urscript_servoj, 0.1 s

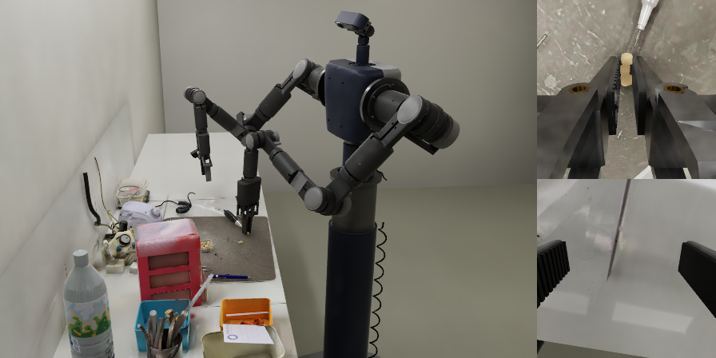R joints -58 63 89 -102 34 135 12, 450 -426 89, -5 1 -100, -3 -100 -1, 74. L joints -122 -110 159 -82 -24 104 -12, 403 -39 21, 4 -10 -99, -91 -42 1, 9. Camera 942 1679 866, -32 -88 -34, -94 34 0
servoj([-1.0158, 1.0911, 1.5534, -1.7826, 0.5953, 2.3525, 0.2048]) # right
rq_move(3) # right
servoj([-2.1339, -1.9255, 2.7780, -1.4296, -0.4178, 1.8210, -0.2164]) # left
rq_move(225) # left

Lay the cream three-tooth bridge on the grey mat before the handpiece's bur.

rq_move(174) # left
